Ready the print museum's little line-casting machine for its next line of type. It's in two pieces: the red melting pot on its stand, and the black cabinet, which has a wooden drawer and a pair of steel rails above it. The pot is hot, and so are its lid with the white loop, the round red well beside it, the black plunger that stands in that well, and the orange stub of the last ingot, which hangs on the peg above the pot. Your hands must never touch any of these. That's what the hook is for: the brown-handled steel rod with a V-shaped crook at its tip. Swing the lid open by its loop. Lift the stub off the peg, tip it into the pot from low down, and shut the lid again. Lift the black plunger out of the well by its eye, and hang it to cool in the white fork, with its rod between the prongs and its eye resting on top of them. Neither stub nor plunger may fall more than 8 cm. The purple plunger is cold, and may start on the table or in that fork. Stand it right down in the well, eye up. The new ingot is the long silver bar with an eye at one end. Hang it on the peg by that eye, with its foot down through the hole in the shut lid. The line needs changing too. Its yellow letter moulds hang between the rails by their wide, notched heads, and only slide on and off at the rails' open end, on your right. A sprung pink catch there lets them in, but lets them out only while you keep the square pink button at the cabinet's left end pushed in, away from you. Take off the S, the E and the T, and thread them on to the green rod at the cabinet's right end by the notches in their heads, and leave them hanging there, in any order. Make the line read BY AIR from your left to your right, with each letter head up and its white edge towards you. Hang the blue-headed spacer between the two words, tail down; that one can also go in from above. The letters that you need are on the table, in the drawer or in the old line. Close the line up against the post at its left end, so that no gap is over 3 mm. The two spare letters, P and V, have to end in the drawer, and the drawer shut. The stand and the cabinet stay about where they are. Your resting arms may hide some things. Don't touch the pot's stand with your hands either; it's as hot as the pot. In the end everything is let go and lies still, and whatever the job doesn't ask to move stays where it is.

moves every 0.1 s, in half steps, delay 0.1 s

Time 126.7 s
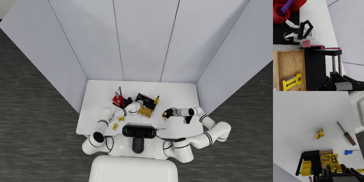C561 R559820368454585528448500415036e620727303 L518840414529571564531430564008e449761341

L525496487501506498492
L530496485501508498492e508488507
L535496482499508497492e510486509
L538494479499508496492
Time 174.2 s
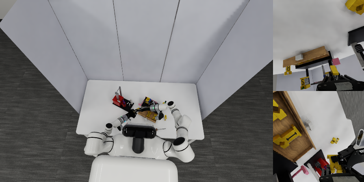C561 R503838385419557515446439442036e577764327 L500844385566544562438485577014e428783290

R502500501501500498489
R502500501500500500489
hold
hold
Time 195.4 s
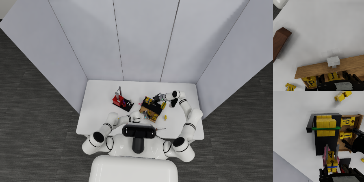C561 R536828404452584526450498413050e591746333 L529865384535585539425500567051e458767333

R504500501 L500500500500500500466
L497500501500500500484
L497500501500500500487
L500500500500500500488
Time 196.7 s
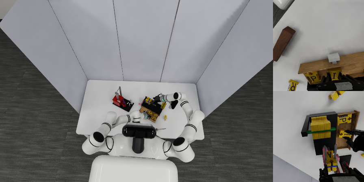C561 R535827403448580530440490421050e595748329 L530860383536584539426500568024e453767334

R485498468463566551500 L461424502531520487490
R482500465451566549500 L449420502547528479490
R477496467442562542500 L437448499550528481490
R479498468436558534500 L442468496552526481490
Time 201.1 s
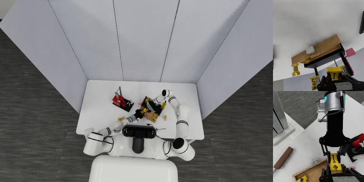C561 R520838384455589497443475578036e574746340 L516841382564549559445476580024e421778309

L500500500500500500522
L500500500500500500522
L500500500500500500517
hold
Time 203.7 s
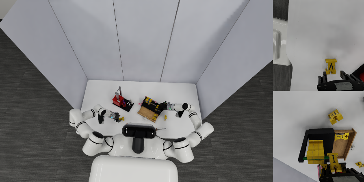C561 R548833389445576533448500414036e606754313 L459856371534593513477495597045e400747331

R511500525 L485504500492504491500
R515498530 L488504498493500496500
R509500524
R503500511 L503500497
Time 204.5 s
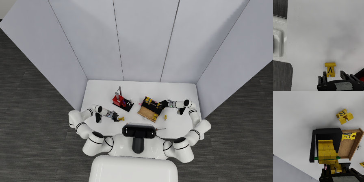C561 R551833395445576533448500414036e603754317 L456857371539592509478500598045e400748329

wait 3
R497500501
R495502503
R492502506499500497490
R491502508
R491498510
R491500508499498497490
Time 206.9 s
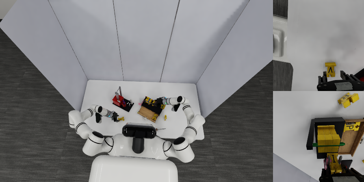C561 R540834402446578532449499414036e595754326 L457857371539592509478500597045e400748329

R479502512
R482502511
R487502508
R492500504
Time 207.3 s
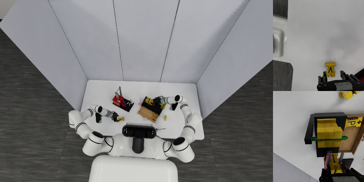C561 R536835404446578532449499414036e591754328 L457857371539592509478500597045e400748329

hold
hold
hold
R499500502500500500515 L504508501503502490500
R499500502500500500515 L508516502504502482500
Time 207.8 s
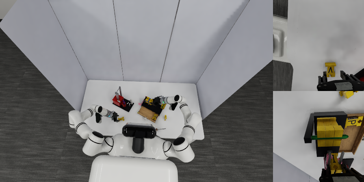C561 R536835404446578532449499414037e591754328 L457857371540591509479500598045e400750329

R500500500500500500512 L508530501502496482500
L515536500502498482500
R514488496 L518534502500498487500
R525474489 L518530504497494495500
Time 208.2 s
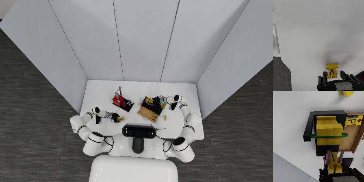C561 R535834404445578531450499414050e591753328 L459863371551586510481499598045e402758324

R537468483499498496500 L518520504
R541470476498496493500 L511514506
R546478448490482486500 L504508508
R550488422482468477500 L500502506
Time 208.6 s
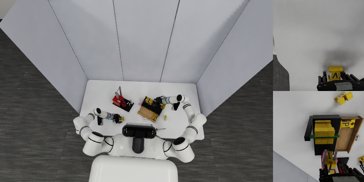C561 R540829398446580527453498412050e597750326 L462867371552585510480501598045e406762324

R559494408479458474500 L500498506
R563496403479450474500 L499498504
R573516418482458477500 L499500504
R572528441491464482500 L499500504
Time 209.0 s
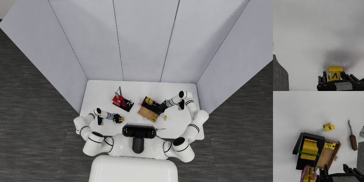C561 R551829379456590499482490402050e599743329 L462867371552585510479501598045e407762324

R574548465501472484500 L497500503
R574560480507478485500
R567566494512486489500
R557564506514490490500
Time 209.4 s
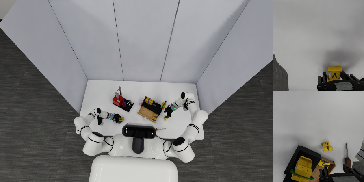C561 R566839372468594493501493400050e599744328 L462867372552585511479500598045e407762324

R539546508511496493500
R521530507508498496500e500522485
R510514503e501516490
R504508495
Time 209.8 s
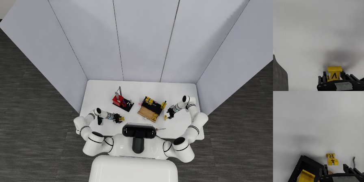C561 R573846374472596499505500400050e599748326 L462867372552585511479500598045e407762324

hold
hold
L500500500500500500466
L500500500500500500466
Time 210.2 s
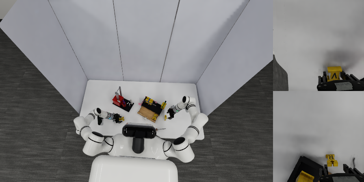C561 R573847374472596499505500400050e599749325 L462867372552585511479500598039e407762324

L500500500500500500477
L500500500500500500488
L500500500500500500488
L500500500500500500488
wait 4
L502486501
L502474501
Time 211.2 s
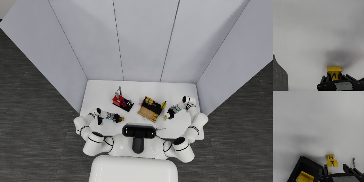C561 R573847374472596499505500400050e599749325 L462867372552585511479501598024e406762324

L513464504502498501490
L525460508501494503490
L561458520501486503490
L584458531501480503490
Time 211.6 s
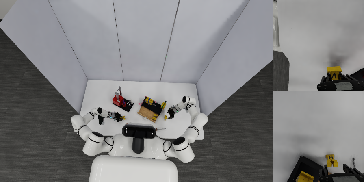C561 R573847374472596499505500400050e599749325 L466860373550585513472502596024e403757326

L605464534504480501490
L567478526506490502490
L581480524508490502490
L600486530501476503490
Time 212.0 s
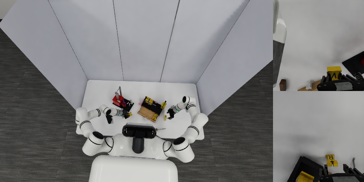C561 R573847374472596499505500400050e599749325 L481855379546586521457501590024e410752336

L638480536504476499490e592556513
L632488534507478498490e599566498
L605504527504474501490
L586510521502480501490
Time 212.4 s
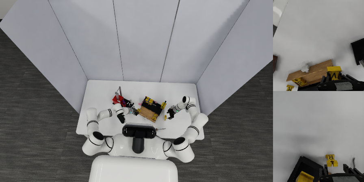C561 R573847374472596499505500400050e599749325 L504852387541586531439500579024e425760339

L577508516503486499490
L545510510500490500490
L534504505501494498490
L515502505
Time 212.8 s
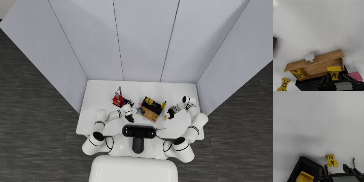C561 R573847374472596499505500400050e599749325 L516854390538585536431500572024e440764338

L508500501
hold
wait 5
L501516498
L501532498
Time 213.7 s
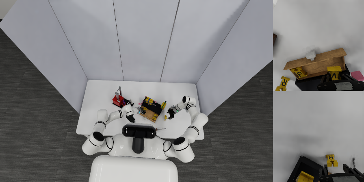C561 R573847374472596499505500400050e599749325 L518855391538585537430500572024e442765338

L497542495
L497542495
L499534496
L499526497
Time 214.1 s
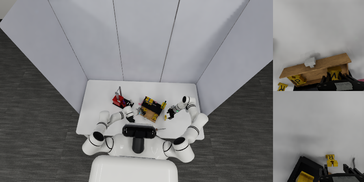C561 R573847374472596499505500400050e599749325 L518862390538585537430500572024e445767336

L499512497e511494506
L499504497e504492508
hold
hold
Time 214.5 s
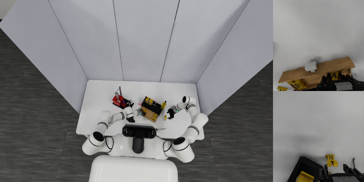C561 R573847374472596499505500400050e599749325 L518864390538585537430500572024e446767336

hold
hold
hold
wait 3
L500500500499500502514
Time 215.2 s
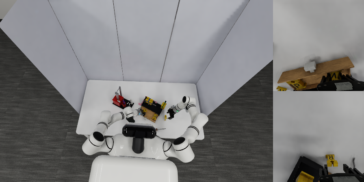C561 R573847374472596499505500400050e599749325 L517864390538585537430500572024e446767336

L500500500499500502514
L500500500500500500511
hold
hold
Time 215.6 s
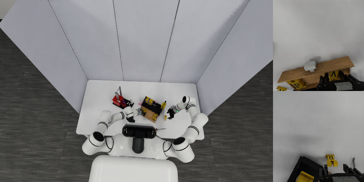C561 R573847374472596499505500400050e599749325 L517864390538585537430500572036e446766337

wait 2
L494486494
L487472487
L484466484501502498500
L485466481499504496500
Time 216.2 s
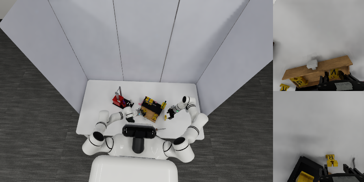C561 R573847374472596499505500400050e599749325 L517860388539585536431501572036e442766337

L497476470498512487500
L504484461499516479500
L495498450505514485463
L487506441511514493463
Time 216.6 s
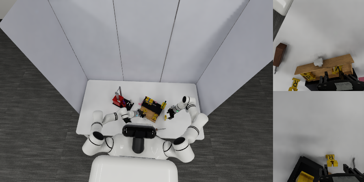C561 R573847374472596499505500400050e599749325 L517856381550580533438507578030e432767334

L483520436515510500476
L481526441518504504495
L501536444514500496500
L518540449508496488500
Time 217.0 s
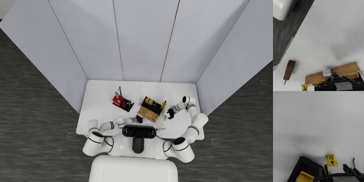C561 R573847374472596499505500400050e599749325 L514860370552576538443498582000e425775321

L517534466504494489500
L517522480501496490500
L511508493500498494500
L503504497
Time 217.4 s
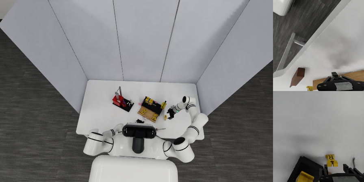C561 R573847374472596499505500400050e599749325 L517865364557571542441499581000e428781308

hold
hold
L505500510
L511500518
L515498526
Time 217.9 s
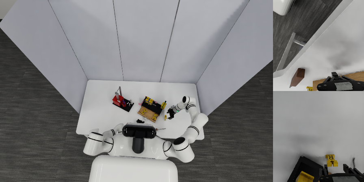C561 R573847374472596499505500400050e599749325 L518866365557571542441500580000e429781309

L519498527
L524498537499498502500
L530498545496498505500
L534496551496500507500
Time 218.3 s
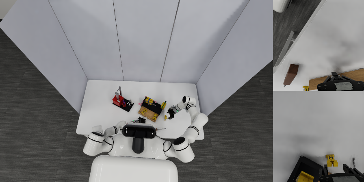C561 R573847374472596499505500400050e599749325 L521866371555572542440500580000e434779316

L535496553496502507500
L531498546496502507500
L527496540496502505500
L522496530
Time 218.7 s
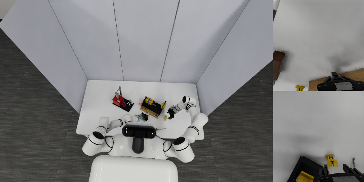C561 R573847374472596499505500400050e599749325 L527866381552576539440500580000e444773328

L517496524
L514498515
L511498512
L506498506
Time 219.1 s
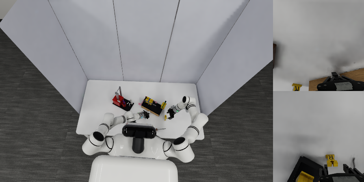C561 R573847374472596499505500400050e599749325 L530866386551577538440500580000e450769333

L504498501
hold
hold
R496516501 L494492486
